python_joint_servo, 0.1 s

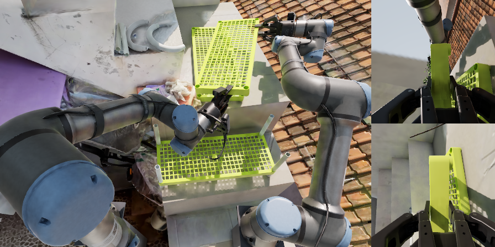R joints -101 -147 -46 -48 166 29, 864 -357 395, 31 93 -22, -7 -21 -98, 32. L joints -126 -96 -117 -143 271 -102, 439 -184 394, 79 -61 7, -7 -20 -98, 32. Camera -153 -29 1019, 57 2 -82, 3 -100 0
right.servo_j([-1.769, -2.569, -0.798, -0.845, 2.896, 0.501])
right.gripper.move(0.032)
left.servo_j([-2.201, -1.674, -2.040, -2.499, 4.737, -1.788])
left.gripper.move(0.032)

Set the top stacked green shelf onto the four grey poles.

right.servo_j([-1.784, -2.542, -0.826, -0.913, 2.915, 0.428])
right.gripper.move(0.000)
left.servo_j([-2.190, -1.664, -2.051, -2.492, 4.768, -1.785])
left.gripper.move(0.000)
